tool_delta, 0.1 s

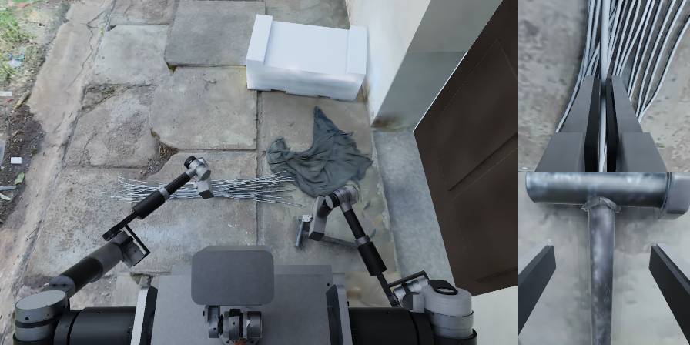R 197 1293 438, -9 100 2, 23 0 97, 46. L -238 1323 639, 10 99 13, -23 -10 97, 2. Camera 1412, -1 88 47, 100 2 0

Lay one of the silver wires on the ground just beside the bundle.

R498500503501499501501 L505493488499501500498
